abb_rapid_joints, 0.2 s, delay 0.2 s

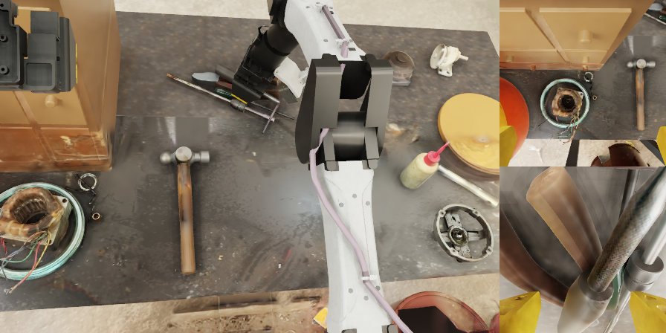R joints 2 162 146 -67 -17 117, 551 -138 38, 11 29 -95, -92 39 1, 61. L joints -15 77 97 -83 -7 -14, 278 159 380, 47 1 -88, 2 -100 0, 94. Camera 1 -4 702, 47 -16 -87, -8 -99 14
T_ROB_R: MoveAbsJ [2.5,161.8,146.3,-67.1,-16.5,116.8], vmax, fine, tool0;
T_ROB_R: g_MoveTo 60.8;
T_ROB_L: MoveAbsJ [-14.6,77.5,97.4,-83.1,-7.1,-13.6], vmax, fine, tool0;
T_ROB_L: g_MoveTo 94.0;

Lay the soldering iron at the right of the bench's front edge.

T_ROB_R: MoveAbsJ [2.7,162.5,147.3,-67.4,-15.9,117.0], vmax, fine, tool0;
T_ROB_R: g_MoveTo 60.4;
